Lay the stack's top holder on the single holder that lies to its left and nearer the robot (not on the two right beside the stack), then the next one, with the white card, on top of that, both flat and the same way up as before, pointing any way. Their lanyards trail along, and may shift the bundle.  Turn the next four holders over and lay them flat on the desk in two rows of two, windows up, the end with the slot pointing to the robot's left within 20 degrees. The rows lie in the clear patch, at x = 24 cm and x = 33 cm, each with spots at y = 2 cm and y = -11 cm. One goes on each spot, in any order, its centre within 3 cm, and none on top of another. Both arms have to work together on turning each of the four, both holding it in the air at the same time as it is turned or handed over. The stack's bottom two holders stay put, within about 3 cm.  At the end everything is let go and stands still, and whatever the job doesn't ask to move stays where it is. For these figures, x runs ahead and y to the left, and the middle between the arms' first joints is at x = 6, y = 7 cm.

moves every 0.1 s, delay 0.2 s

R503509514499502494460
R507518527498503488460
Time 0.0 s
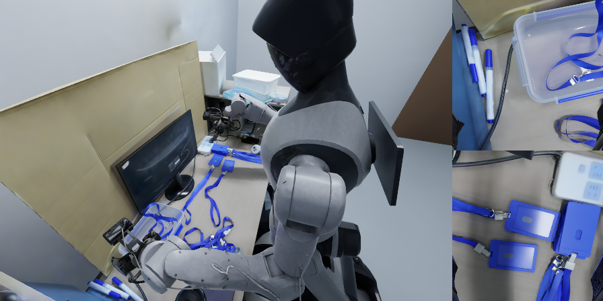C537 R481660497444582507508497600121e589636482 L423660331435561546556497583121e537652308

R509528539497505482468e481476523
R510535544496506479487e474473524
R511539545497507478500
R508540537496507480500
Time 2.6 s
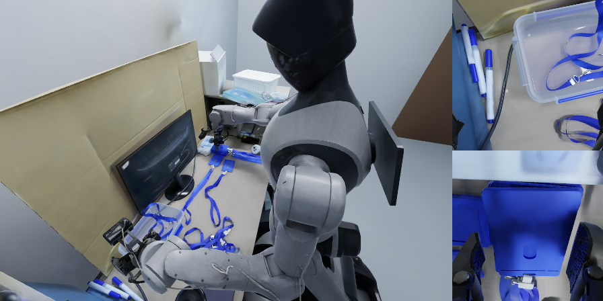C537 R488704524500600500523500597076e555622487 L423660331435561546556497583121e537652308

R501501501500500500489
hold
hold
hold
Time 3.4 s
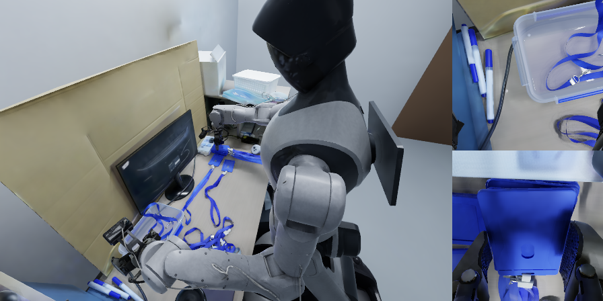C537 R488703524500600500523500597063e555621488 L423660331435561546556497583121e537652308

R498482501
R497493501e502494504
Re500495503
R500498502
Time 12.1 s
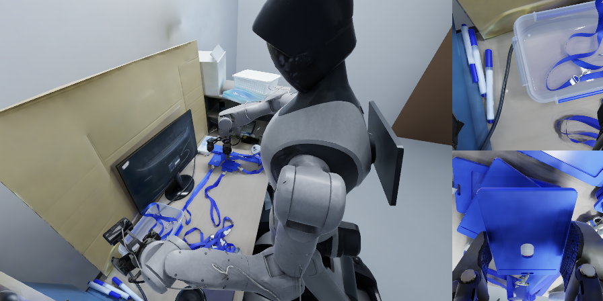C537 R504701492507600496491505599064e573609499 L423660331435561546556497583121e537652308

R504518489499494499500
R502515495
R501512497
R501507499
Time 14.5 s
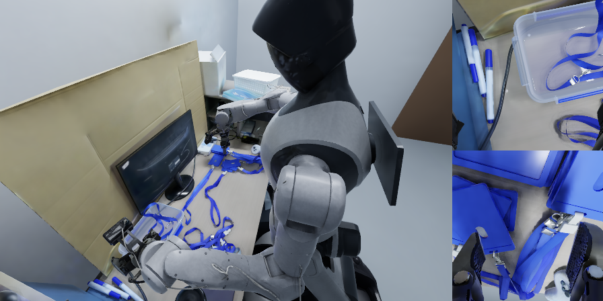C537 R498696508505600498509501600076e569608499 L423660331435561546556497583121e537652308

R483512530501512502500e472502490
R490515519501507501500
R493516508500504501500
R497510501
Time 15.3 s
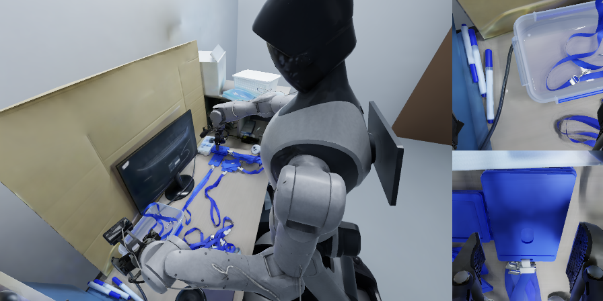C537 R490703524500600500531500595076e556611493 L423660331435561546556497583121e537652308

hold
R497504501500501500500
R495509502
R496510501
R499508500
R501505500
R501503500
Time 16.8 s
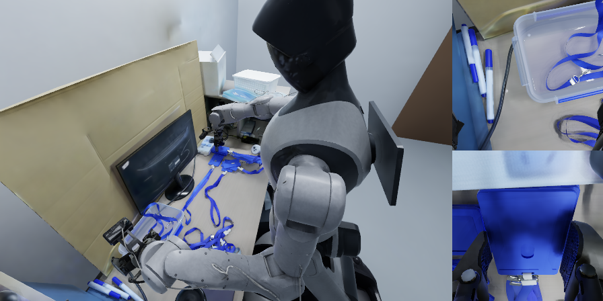C537 R488707524500600500532500595064e553612491 L423660331435561546556497583121e537652308

R500496500500500500506
R500492500
R499482501
R499474501
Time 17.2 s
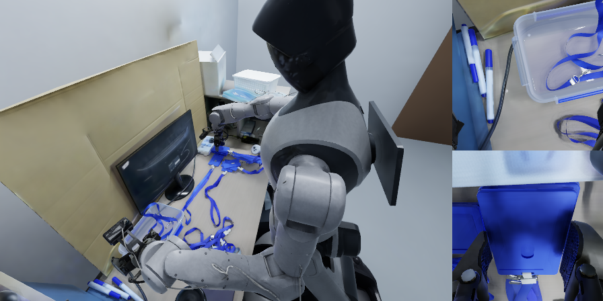C537 R489706524501600500532500595064e553612492 L423660331435561546556497583121e537652308

R498482501
R499493501
hold
hold
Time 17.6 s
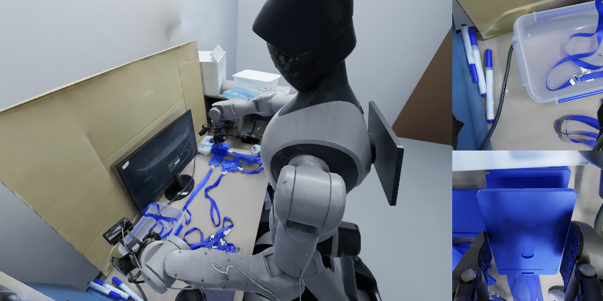C537 R489700524501600500532500595064e556609494 L423660331435561546556497583121e537652308

hold
R501488495495500502500 L512501513505504493460
R502477490490500505500 L525502527510508487460
R505468481486501508500 L531500535513510484471e497497482
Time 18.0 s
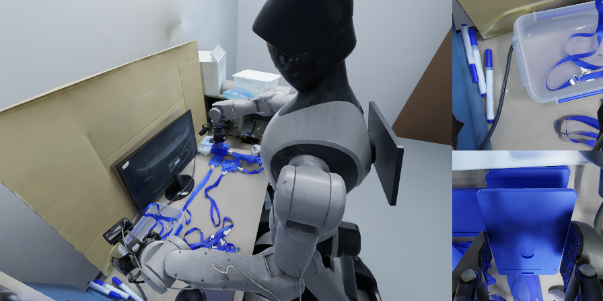C537 R489699524500600499532501595064e557609495 L424661333437562548557495582115e537651307

R510466471483500509500 L535501539515511482490e497496476
R514470464481499509500 L538505538514513480500
R515474461481500509500 L538505539515513480500
R516477459481500509500 L536502540515512481500e496494479
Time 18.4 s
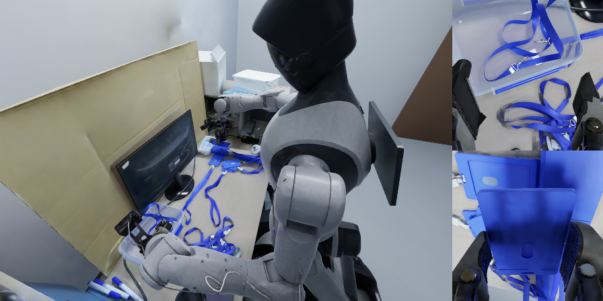C537 R490687513489596476530526592064e568605499 L438661348461562568563464569081e536650302

R516479457481499509500 L538504539514512480500e497494478
R516481457481500509500 L539506538514513480500
R515483455481500509500 L538505539515513480500
R516485455481499508500 L537503540515512480500e495499498
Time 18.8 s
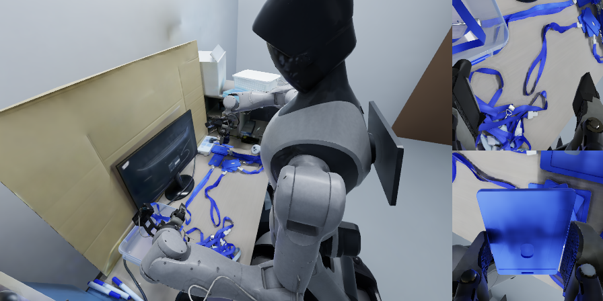C537 R495676494476583449524556580064e582602501 L454661365492551586558433546081e534649297

R515485454481499508500 L537503541515512480500e494499500
R513486453481500508500 L537504540515512480500
R514488451481499508500 L537503541515512480500
R513490450480499508500 L537501542516513480500e490502513
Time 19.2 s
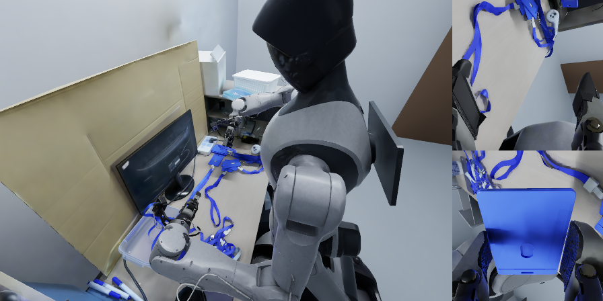C537 R499668474466561428514579560063e591600501 L470662381520528594541411518081e532649298

R511491450480499508500 L537501542516513480500e487501513
R508493452481499507500 L538504545510509486500
R505494452482499507500 L541503549505505492500
R502496458484499506500 L543500552503503496500e511504513
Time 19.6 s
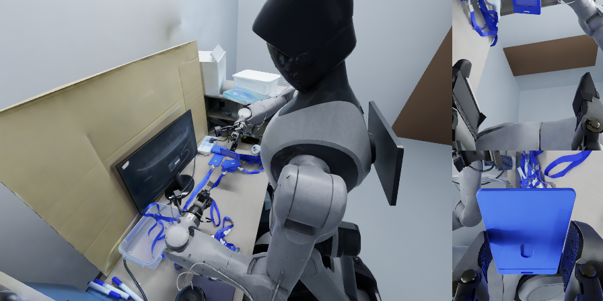C537 R503663455460533415501593536063e594600501 L485662398539500592516402493081e530650304

R500497464486499505500 L543500552e509502509
R497499473490500504500 L539501545
R496501479492500503500 L533499540
R497501489496500502500 L522498532
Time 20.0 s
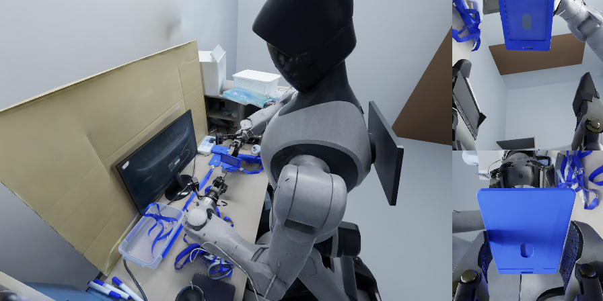C537 R503661439458511410492598515063e592606500 L501663418542495591511401489081e533651310

R499501496 L516497524e499500508
L507499512e496500501
L504501503
L500502500
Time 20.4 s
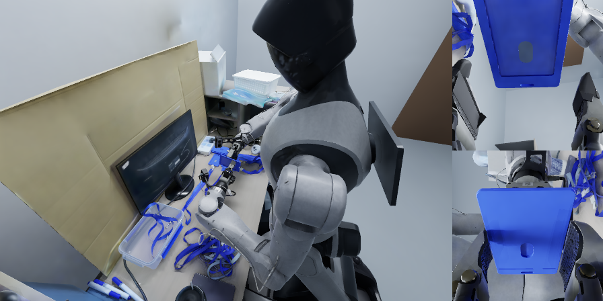C537 R502661435458505409490599510063e591609499 L509662430542494590510401488081e535652315

hold
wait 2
L501501503
L502501506499500499500
L504500507
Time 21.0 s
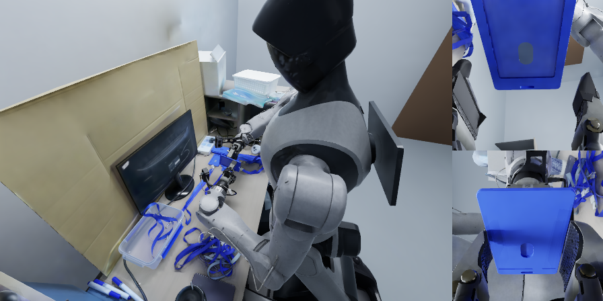C537 R502661435458505409490599511063e591609499 L510662431543494590510401489081e535652315

L504499506500500499500
L503499506
L503500507
L503499505
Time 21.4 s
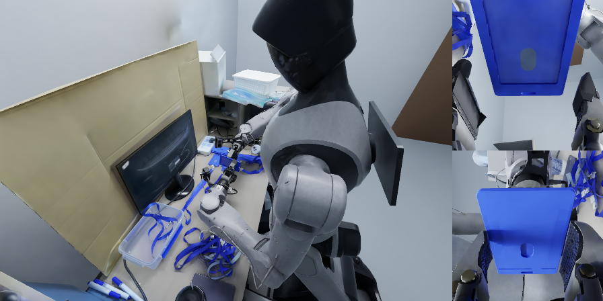C537 R502661435458505409490599510063e591609499 L511663433542494590509401490081e535652316

L502499503
L501499502500500500477
L501499501500500500477
L500499501500500500486
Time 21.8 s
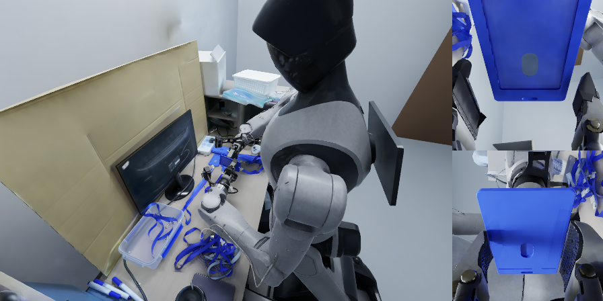C537 R502661435458505409490599510063e591609499 L512663434542494590509401490077e535652317

L500499501500500500494
L500499501500500500494
L500500501500500500494
L500500501500500500504
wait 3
R500499500500500500514
R500499500500500500513
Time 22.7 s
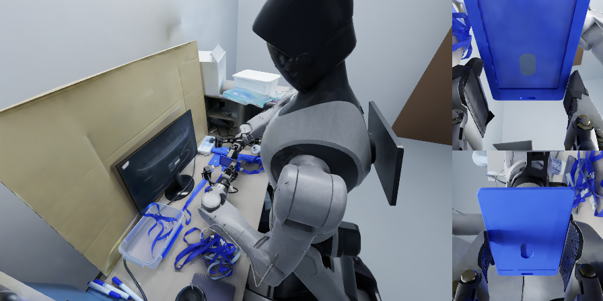C537 R502661435458505409490599511063e591609499 L512663434542495590509401490065e535652317

R503500512502500499509 L497503492498502504500
R507501524505500497500 L495506486496505507500
R505505542513501494500 L495513487493510514500
R503507554520501491500 L496518491490513520500
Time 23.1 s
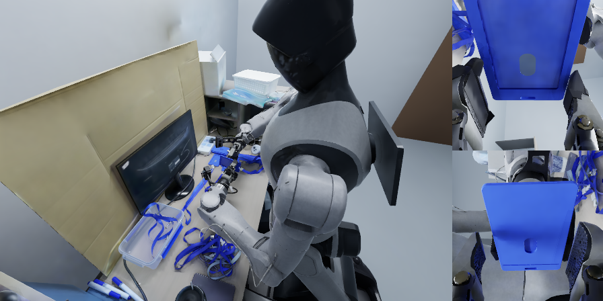C537 R503661437459507409491599511076e591608499 L511663433545497590512401491065e533652317

R497508563524502491500 L498520497490514522500e460491498
R493509565525502491500 L500521500490514521500e461489501
R489512565525501490500 L502523501489514521500
R487513564525501490500 L502521502490514521500
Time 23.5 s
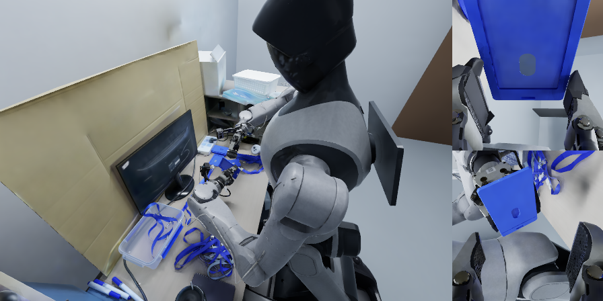C537 R505665458462537415504592538076e594600501 L511671430557522579537407500064e521649317

R483514561525501491500 L502520504490514521500
R482516559524501491500 L503519505490515521500e469484516
R480518557523501490500 L503519505490515520500e469482517
R479520556524501490500 L501521504489515521500
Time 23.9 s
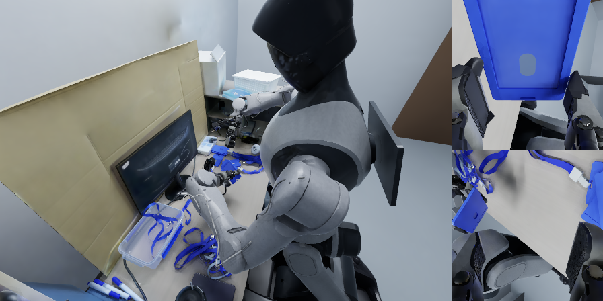C537 R501673483471571435518570569076e589600501 L511681431560551562563423503064e510645322

R478524552524501490500 L502521504489514521500
R479527550523501490500e458513492 L504519505490514521500
R481532544522500490500 L503520503490515521500e483480526
R482535539521501490500 L503520503490515520500e484478529
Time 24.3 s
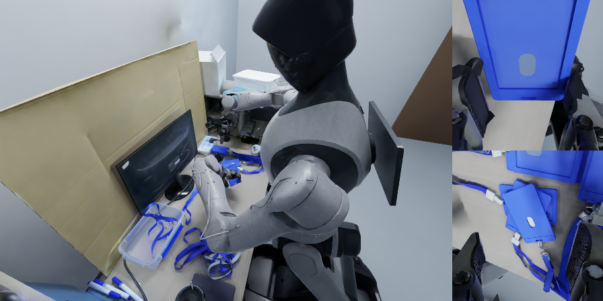C537 R495683507485593465528538588076e575604500 L512690433550576540584446498064e501638332

R486535527518501492500 L499521502489515521500
R489533518516500493500 L501521502489514521500
R494527509509500495500 L501520502490514521500
R496522503503500498500 L501521501489514521500e504480535
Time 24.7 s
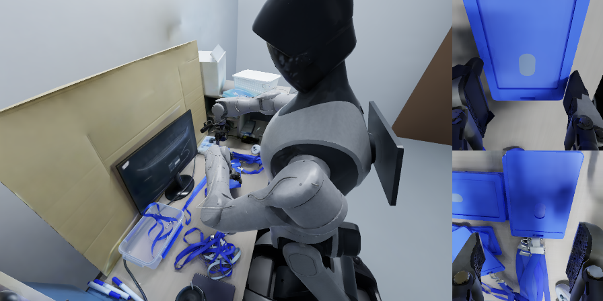C537 R490697523497600494532507595076e560609496 L512698434531593519595472485064e497631344

R499512502 L501520500490513518500e506481533
R502505501 L498518500492512516500
L498511499496506509500
R501500502 L500504499498502502500
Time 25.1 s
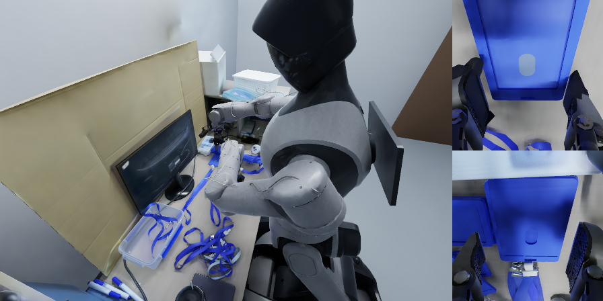C537 R488704524500600499532501595076e554612492 L512706435506600503595495470064e500625356

R501500502 L499501498
R501500502
R501500502
hold
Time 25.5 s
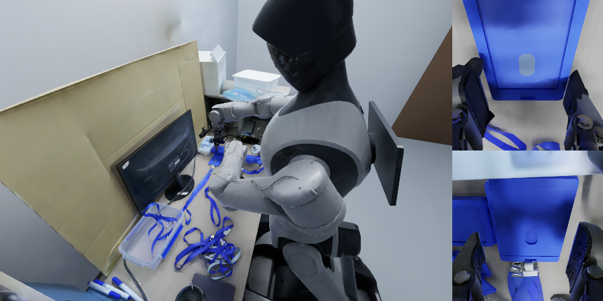C537 R488704524500600499532501595076e554612492 L512708435501600500594499466064e502624360

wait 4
R500506501 L500506500
R501512503501500500500 L499512499
R501512500 L500512499
R499508498 L501509500
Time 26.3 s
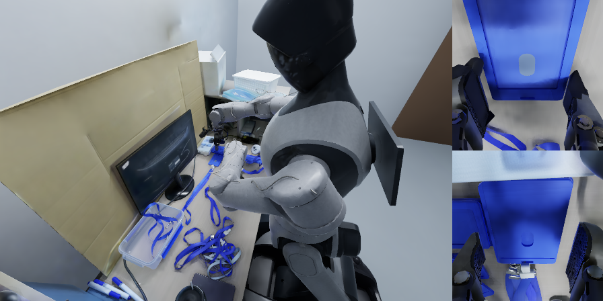C537 R489705525500600500532500595076e554612492 L512709435501600500594499466064e502624360

R498504498 L501505501
R499503498 L501503500e496495502
R499502498 Le496495501
L498500501
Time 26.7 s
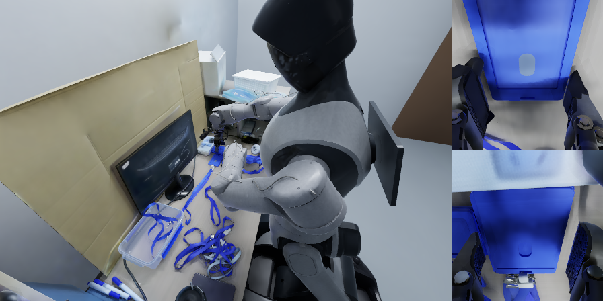C537 R489708525500600500532499595076e552613491 L512712434502600499594498466064e504624360

R499500499500499500483 L499500501501500501516
R499500499500499500483 L500500500501500501516
R499500499500500500489 L501500500500500500512
R500500499500500500495
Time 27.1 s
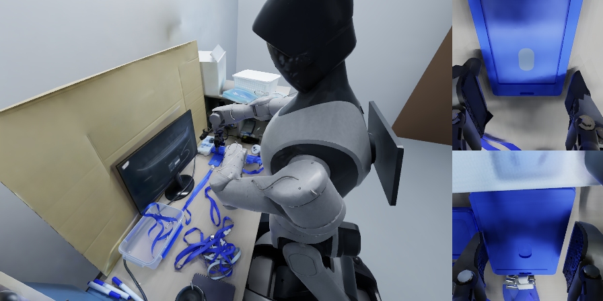C537 R489708525501600500532499595067e552614490 L512712435501600500594499466072e503623361

R500500499500500500495
R500500499500500500495
R500500500500500500505
R500496500 L500496500
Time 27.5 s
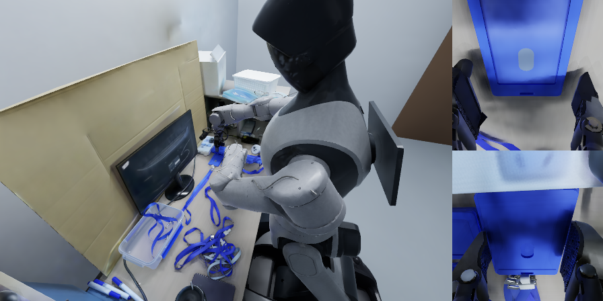C537 R489708525500600500532499595064e552614491 L512713435501600500594499466079e503623361

R500492500 L500492500
R500482501 L499483500
R499474501 L498476500
R498481502 L498483501
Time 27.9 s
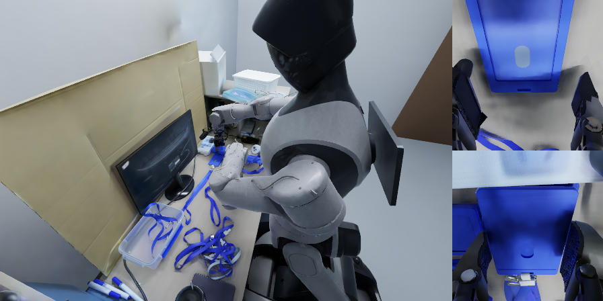C537 R489706525501600500531499595064e553613491 L513710434501600499594499466079e502623360

R498492501 L497494501e493493500
L498500499e495494501
L496500499
hold
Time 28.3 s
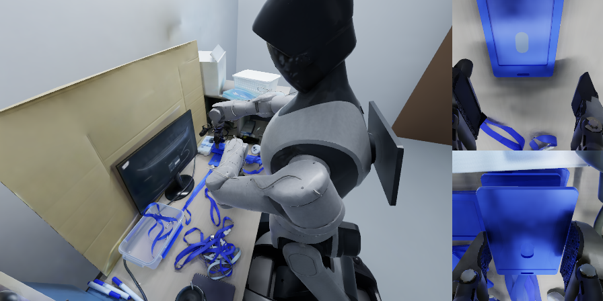C537 R489701525501600501531499595064e556611493 L513705435501600500594499466079e499621360

hold
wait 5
R501487495494500503500 L500492500504494492500
R503475489489500505500 L500483499509489483500
R508467478484500508500 L496479496510486480500
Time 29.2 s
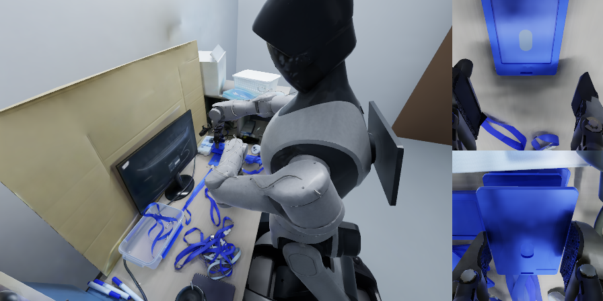C537 R489700524500600498532502595064e557610494 L512704435503600501594498467079e498620358

R512465465480499510500 L497479494510486480500
R517468459479499510500 L497480494510486480500e482505460
R518472456480500510500 L496481492510486480500e486505460
R518477453479500510500 L494481491510487481500
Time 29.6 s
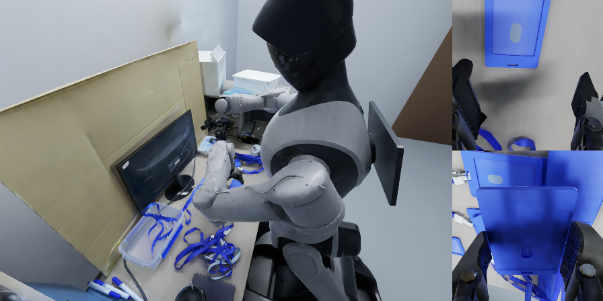C537 R491686511487595473529530591064e569607499 L512696433529594518595474483079e490623344

R519479452479499509500 L495481491510487480500
R519482452479499509500 L496481490510486480500
R517482450479499510500 L495482490510486480500
R517485449479500509500 L495482490510487480500
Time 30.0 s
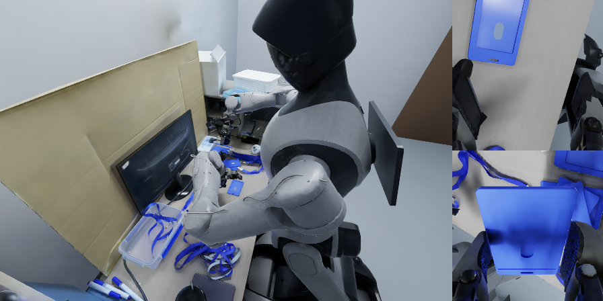C537 R496675490473579444521561576064e584603501 L511688430549578538586449495079e487626328

R516486448479500508500 L495482490510486480500
R515488446479499508500 L495482490510486479500
R514489445479499509500 L496483490510487479500
R511491445479499509500 L495482492509486480500
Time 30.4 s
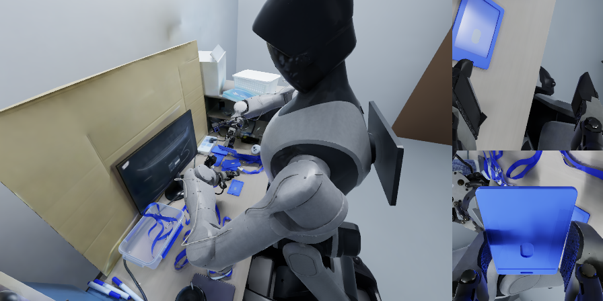C537 R500667469463552423509584553064e593601501 L509679427559555559567426501079e491631314

R509493446479499508500 L496481492509486480500
R504495452482499506500 L498480495510487480500e526515481
R501497458484499505500 L499481498510487480500e528516485
R497498469488499505500 L502482506510486479500
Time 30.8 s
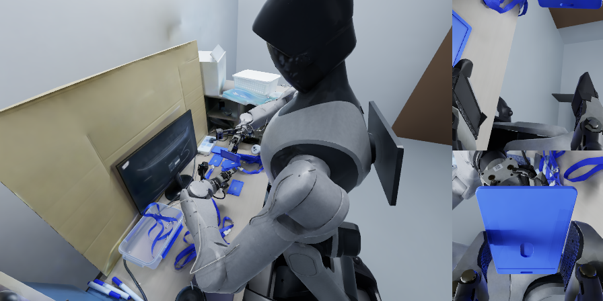C537 R503662447458522412496596526064e595603500 L507670425558527577542409500079e498636304

R497502476491499503500 L505486511510487480500
R497502488495500502500 L509491515508491485500
R499502495 L510496517505493489500
L506498510503496494500
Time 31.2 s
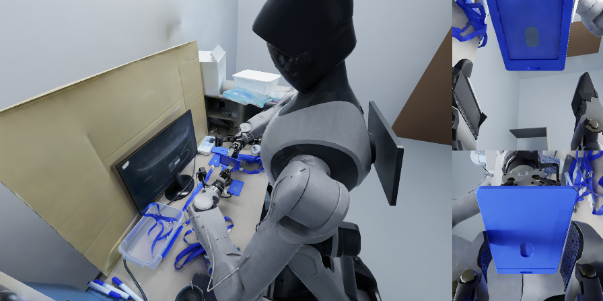C537 R502660436459506409490599511064e592609499 L508663428547501589516402492079e508642301

L503500503
hold
hold
hold
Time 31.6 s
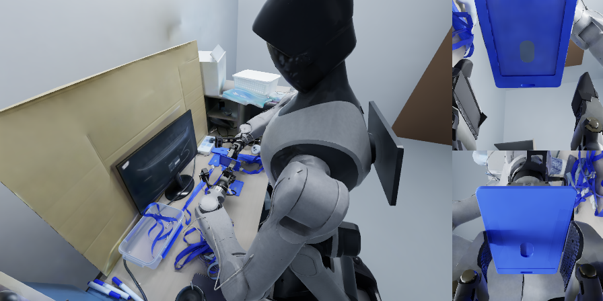C537 R502661436459505409489599510064e591610498 L510663431542495591510401490079e512644303

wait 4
L502500503499501500500
L504501506499501499500
L504501507
L504502506499500499500
L503501505
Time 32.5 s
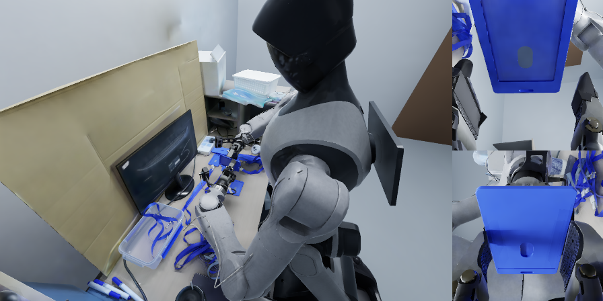C537 R502661436458505409489599510064e591610498 L510662432542494590509401490079e512645304

L504500506
L503500504
L502501502
L501502501499500500479
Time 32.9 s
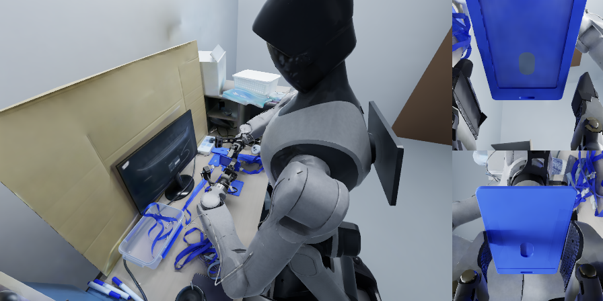C537 R502661436458505409489599510064e591610498 L511662434542494591508401490079e512645305

L501501501500500500479
L501500501500500500486
L501500500500500500494
L501500500500500500494
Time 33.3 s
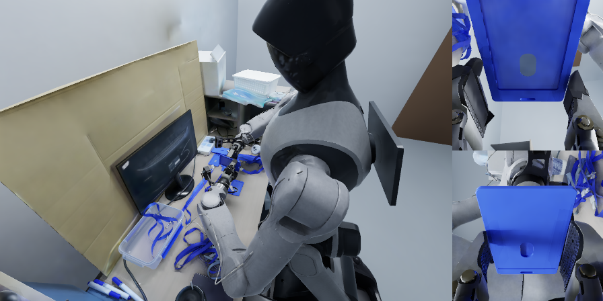C537 R502661436458505409489599510064e591610498 L511663435542494591508401490065e513645306

L501500500500500500494
L501500500500501500504
hold
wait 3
R500500500500500500514
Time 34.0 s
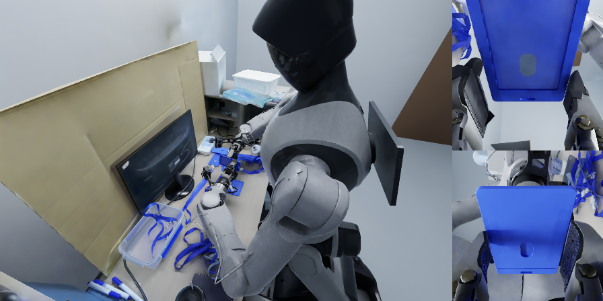C537 R502661436458505409489599510064e591610498 L511663435542495590508401490065e512645306

R500500500500500500513
R504500511503500499508 L499503492498502504500
R507500522505500498500 L497506484496505508500
R505503541513501494500 L502513483492509515500
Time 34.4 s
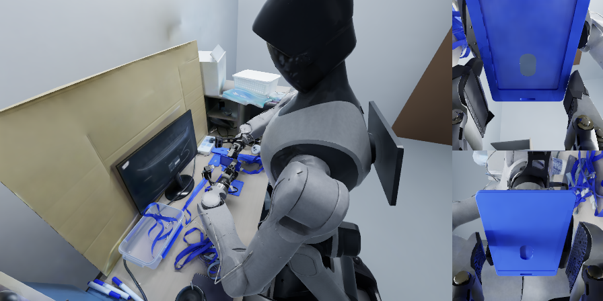C537 R502661436459506409490599511076e592610499 L512663434544495590508401491065e512645306

R503507554520501491500 L508517487490512520500
R498508563524501491500 L513517491491514521500
R494510565525501490500 L513518493490514521500
R489511565525502490500 L514519496490514521500
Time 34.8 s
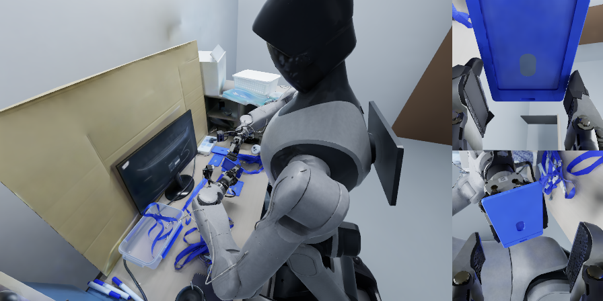C537 R505664452461528412500595530076e594603500 L515669429555516582529404499065e506641304

R486512564524502491500 L514517497491514521500
R484514561524501491500 L515517499491514521500
R482516558524501490500 L515517500491514521500e489495521
R480518556523501490500 L515518501490514521500e491495525
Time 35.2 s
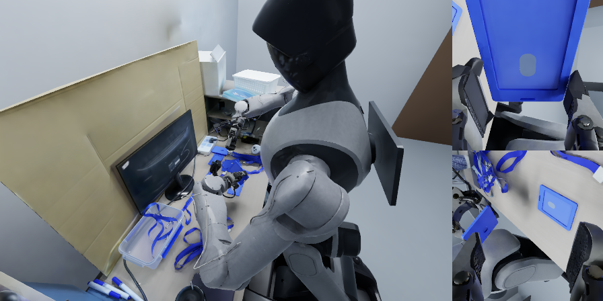C537 R503671478468563430515577562076e592600501 L521678426561545565557418503065e499637308

R479520554523500491500 L515517501491514521500
R479524551523500490500 L514518501491515521500
R480527549523501490500 L513519501490514521500
R480532544522501490500 L512520502490514521500
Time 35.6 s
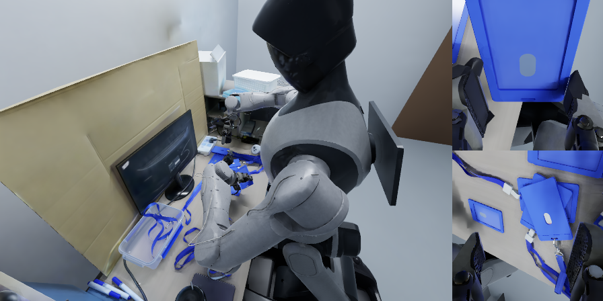C537 R497681502481588457526547585076e579605501 L527686426554571545580440500065e495635319

R482535539522500490500 L511521502490515520500
R486535527518500491500 L509522502490514520500
R489533517515500493500 L508522501490514521500
R494527509509500496500 L507523501490514521500
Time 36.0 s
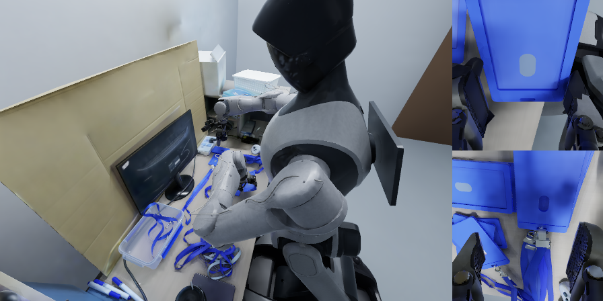C537 R491695521495599489531513594076e563609497 L532695426537590523593465489065e493631334

R497521502504500498500 L505523501491514521500e510482546
R500512502 L502522501492512518500e511482541
R501505500 L498521500492511516500
L497512500496506510500
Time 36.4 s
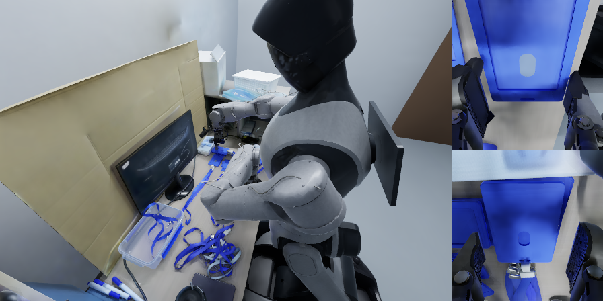C537 R489704525500600500532500595076e555612492 L534704426512599505596490473065e496626351

L500504501499502503500
L498501500
hold
hold
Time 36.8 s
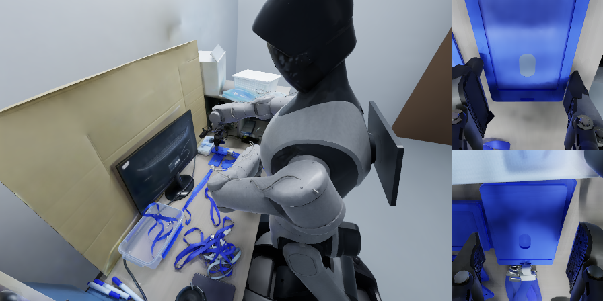C537 R489705525500600500532500595076e554613492 L534708426500600500594500466065e500623358

hold
R503505498499499500500 L499505500
R504510496 L499510500
R504510497 L499511500
R502507498 L500508501
R500504498 L501504501
